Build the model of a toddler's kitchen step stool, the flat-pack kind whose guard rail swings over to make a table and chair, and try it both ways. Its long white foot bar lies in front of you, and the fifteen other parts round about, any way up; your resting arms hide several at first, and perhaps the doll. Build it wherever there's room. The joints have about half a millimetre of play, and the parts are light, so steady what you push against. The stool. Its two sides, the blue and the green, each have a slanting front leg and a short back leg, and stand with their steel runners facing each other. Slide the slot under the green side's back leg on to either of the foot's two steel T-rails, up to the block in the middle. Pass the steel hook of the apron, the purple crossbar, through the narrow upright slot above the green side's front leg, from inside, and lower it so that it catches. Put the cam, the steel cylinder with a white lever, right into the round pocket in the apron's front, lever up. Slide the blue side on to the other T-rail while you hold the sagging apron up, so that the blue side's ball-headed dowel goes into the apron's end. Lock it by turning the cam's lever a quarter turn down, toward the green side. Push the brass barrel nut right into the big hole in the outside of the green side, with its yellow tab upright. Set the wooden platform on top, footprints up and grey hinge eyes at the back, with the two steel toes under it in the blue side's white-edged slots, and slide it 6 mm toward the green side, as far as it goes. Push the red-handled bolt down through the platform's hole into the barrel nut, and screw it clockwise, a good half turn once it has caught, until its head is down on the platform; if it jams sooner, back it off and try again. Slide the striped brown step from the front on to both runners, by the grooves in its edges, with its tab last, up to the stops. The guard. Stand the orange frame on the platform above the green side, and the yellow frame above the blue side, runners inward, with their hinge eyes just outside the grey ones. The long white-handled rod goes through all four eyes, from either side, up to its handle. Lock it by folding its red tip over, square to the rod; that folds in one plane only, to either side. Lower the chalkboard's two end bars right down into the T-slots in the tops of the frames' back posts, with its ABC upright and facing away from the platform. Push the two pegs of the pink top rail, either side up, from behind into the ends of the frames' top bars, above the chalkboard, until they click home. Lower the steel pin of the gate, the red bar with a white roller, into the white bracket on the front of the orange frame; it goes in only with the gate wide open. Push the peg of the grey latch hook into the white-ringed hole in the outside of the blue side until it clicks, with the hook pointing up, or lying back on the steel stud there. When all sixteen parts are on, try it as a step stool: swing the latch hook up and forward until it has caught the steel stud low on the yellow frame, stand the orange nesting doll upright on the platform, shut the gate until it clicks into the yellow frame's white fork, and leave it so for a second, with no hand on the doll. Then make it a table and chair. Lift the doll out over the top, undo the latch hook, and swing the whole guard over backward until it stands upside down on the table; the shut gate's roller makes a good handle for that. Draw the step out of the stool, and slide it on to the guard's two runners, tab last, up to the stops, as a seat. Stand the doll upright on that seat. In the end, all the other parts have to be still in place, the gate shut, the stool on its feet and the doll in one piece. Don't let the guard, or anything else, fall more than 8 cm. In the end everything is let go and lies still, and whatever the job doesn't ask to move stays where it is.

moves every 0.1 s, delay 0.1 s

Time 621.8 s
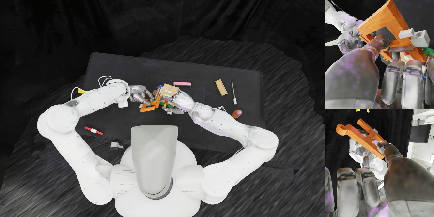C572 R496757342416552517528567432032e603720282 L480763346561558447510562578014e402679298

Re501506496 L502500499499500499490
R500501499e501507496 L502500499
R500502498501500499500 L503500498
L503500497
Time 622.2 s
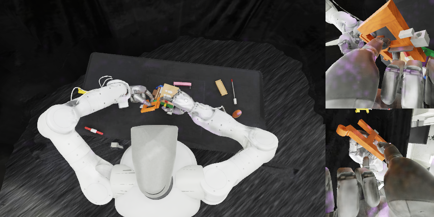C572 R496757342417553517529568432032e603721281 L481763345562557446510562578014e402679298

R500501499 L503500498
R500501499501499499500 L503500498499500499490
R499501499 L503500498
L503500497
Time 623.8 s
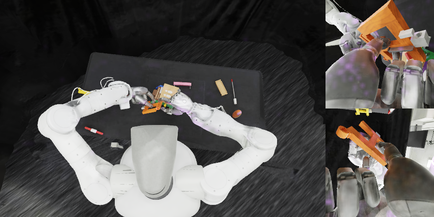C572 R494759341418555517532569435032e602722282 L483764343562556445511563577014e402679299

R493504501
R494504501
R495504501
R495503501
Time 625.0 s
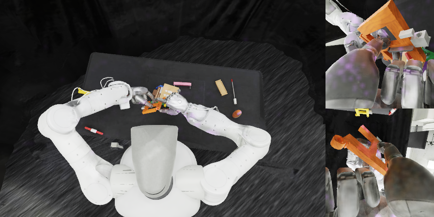C572 R489762342418555517532569435032e599726285 L483764343562556445511563577013e402679299

R497501500
R497502500
R497501500500501500491
R497500500500501500491
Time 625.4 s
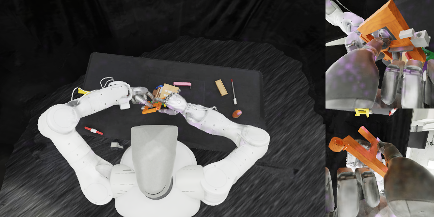C572 R488763342418555518532569435031e598727286 L483764343562556445511563577013e402679299

R497500499499500500489
R497500499499500500493
R497499499500500500494e499506498
R498499500e500506498
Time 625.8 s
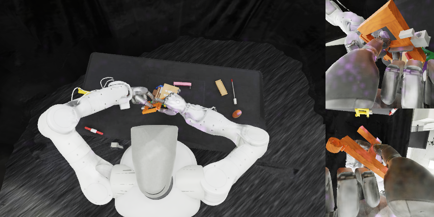C572 R487763342418555518532568434016e597727286 L483764343562556445511563577013e402679299

R499500500500500501486
R500500500500500500487
R500500500500500500493
R500500500500500500493
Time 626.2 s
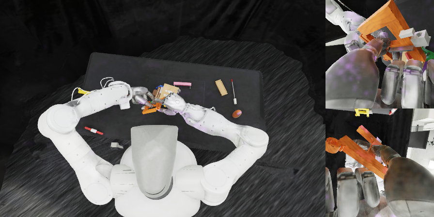C572 R487763342418555518532568434010e597728286 L483764343562556446511563577013e402679299

R500500500500500500493
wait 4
L500500500499500500514
L500500500499500500509
L500500500500500500507
hold
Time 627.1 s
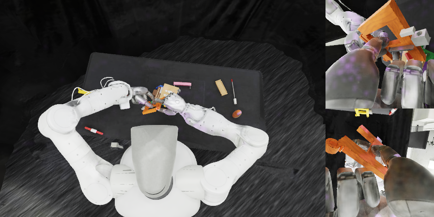C572 R486763342418555518532568434010e597728286 L483764343562556445511563577018e402679299

hold
hold
L498500500500500500519
L497499500500500500519
L496499499500500500510
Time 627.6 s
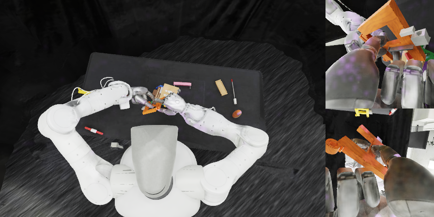C572 R486763342418555518532568434010e597728286 L483763343562556445511563577031e402679299

L496500499
L498500500
hold
hold
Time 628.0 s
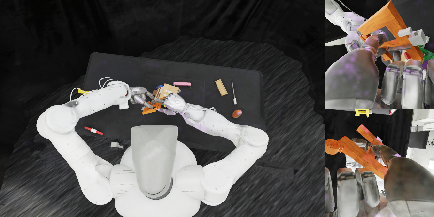C572 R486763342418555518532568434010e597728286 L482763343562556445511563577035e401679298

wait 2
L498498501
L497495502
L495492503
L494490505
L495491505
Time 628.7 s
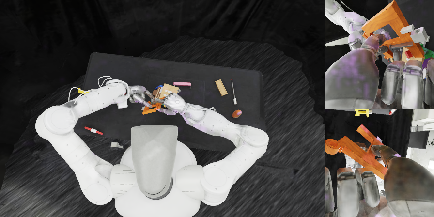C572 R486763342418555518532568434010e597728286 L480761344562556445511563577035e401678297

L495491504
L494490505
L495492504
L496494503
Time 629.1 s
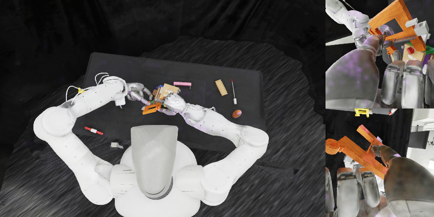C572 R486763342418555518532568434010e597728286 L478757346562556445511563577035e400677296

L496495502
L498498501
hold
hold
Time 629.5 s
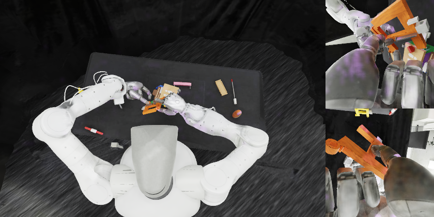C572 R486763342418555518532568434010e598729285 L477755347562556445511563577035e400676295

hold
R501503497498501501493
R503506495497503503493
R505509493494504504493
R505511492492505505493
R505510494493506504493
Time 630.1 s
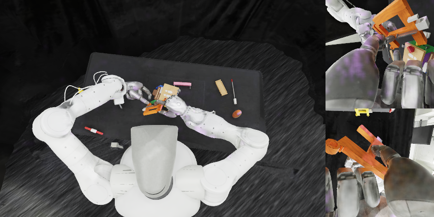C572 R488766340417552518525566429010e598730283 L477755347562556445511563577035e400676295

R506510495492507505493
R508511496489508507493
R505508498492505505493e502511489
R505507500492506504493e502512488
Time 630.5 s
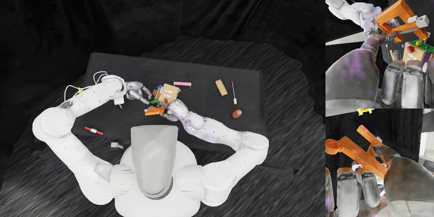C572 R491770338414547521512558419010e599733280 L477755347562556445511563577035e400676295

R508509502489508506493
R510509504488509507493
R510508506488509507493
R505504504492505504493
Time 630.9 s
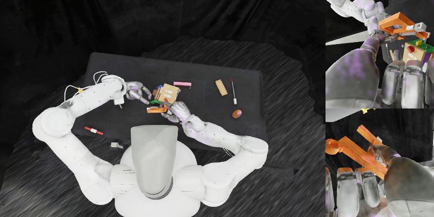C572 R494773339413542524497545411010e600737276 L477755347562556445511563577035e400676295

R505503505493505504493
R508504508490507505493e500510489
R506504506492505504493e500510488
R506503506492505504493
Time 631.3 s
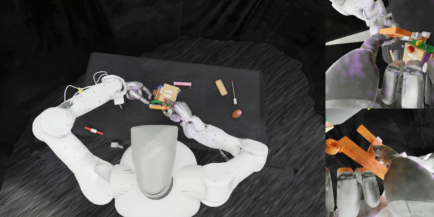C572 R497775342412539527486533407010e600739273 L477755347562556445511563577035e400676295

R506503509491506504493
R506503509492506504493
R505502508493505504493
R505501508493504503493
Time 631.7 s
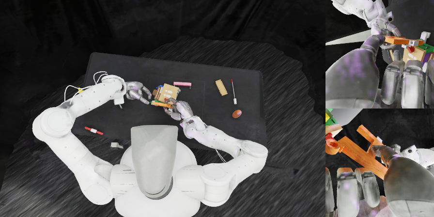C572 R500776346412537530477520405010e600740271 L477755347562556445511563577035e400676295

R504500508494503503493e499506494
R504500507495503502493e499507494
R503501506495503502493
R502500506496502502493
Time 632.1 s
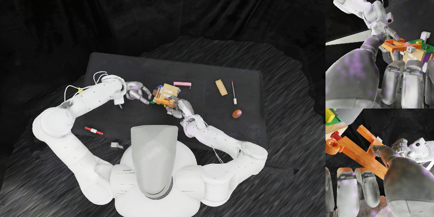C572 R502776349412536531470511405010e600742270 L477755347562556445511563577035e400676295

R501500505497502501493
R501499505497502501493
R501498505497502502493
R501499504498501501493
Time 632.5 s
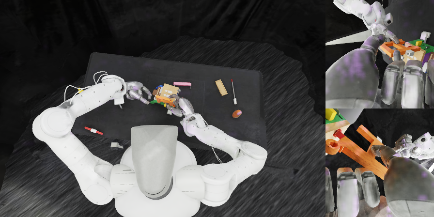C572 R503776352412535533467506406010e599742270 L477755347562556445511563577035e400676295

R501500503498501501493
R501499503
R500499503498501501493
R500499503e498505496
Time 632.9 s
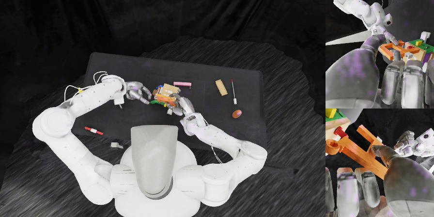C572 R503775353412535533466503406010e599742270 L477755347562556445511563577035e400676295

R501499503498501501493e498505496
R501501502
R500500502498501500493
R500499503
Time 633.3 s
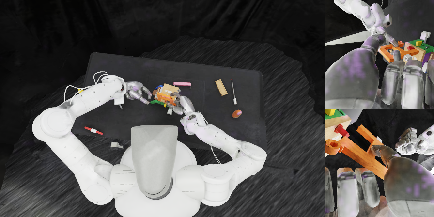C572 R504775354413535534464500407010e599743270 L477755347562556445511563577035e400676295

R500498503499500501493
R500499503499501501493
R500499503499501501493
R500499502
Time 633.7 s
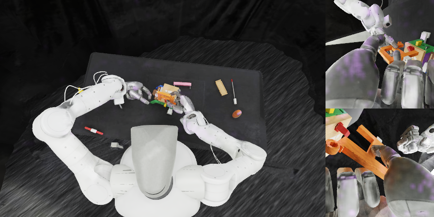C572 R504775355413535534463498407010e599743270 L477755347562556445511563577036e400676295

hold
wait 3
R500501500
R500503500
R500505500
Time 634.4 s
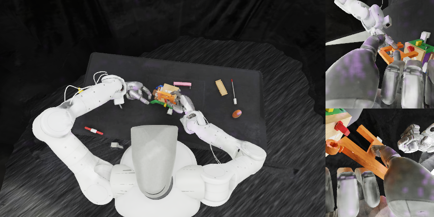C572 R504775356413535534463498407010e598744270 L477755347562556445511563577036e400676295

R500505500
R500505500
R500504500
R500504500
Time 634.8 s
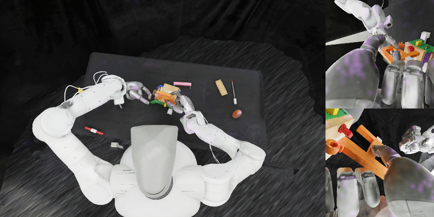C572 R504776356413535534463498407010e598744270 L477755347562556445511563577036e400676295

R500504500
R501504500499500501493
R501504500
R500504500
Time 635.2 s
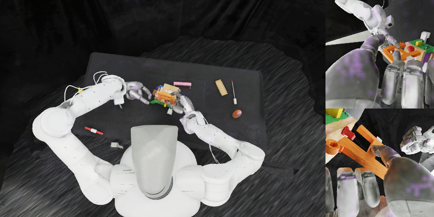C572 R504778356412534534463497407010e597745270 L477755347562556445511563577036e400676295

R500504500
R500504500
R500504500
R500504500
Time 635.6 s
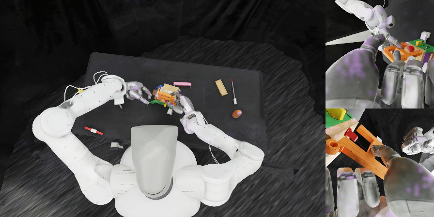C572 R504779356412534534463497407010e597746270 L477755347562556445511563577036e400676295

R500503499
hold
hold
hold
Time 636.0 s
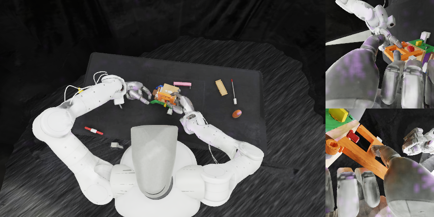C572 R504780356412534534463497407010e597746270 L477755347562556445511563577036e400676295

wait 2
R500501500
R500502501
R500502501
R500502500
R500502500
hold
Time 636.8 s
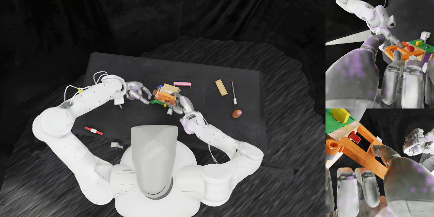C572 R504781356412534534463497407010e597746270 L477755347562556445511563577036e400676295

hold
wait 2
R500501500500500500514
R500501500500500500509
R500500500500500500505
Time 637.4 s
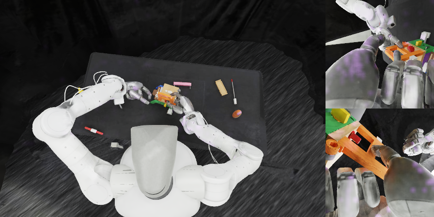C572 R504781356412534534463497407012e596746270 L477755347562556445511563577036e400676295

R500500500
hold
hold
R501500499500500500518
R502501498500500500518
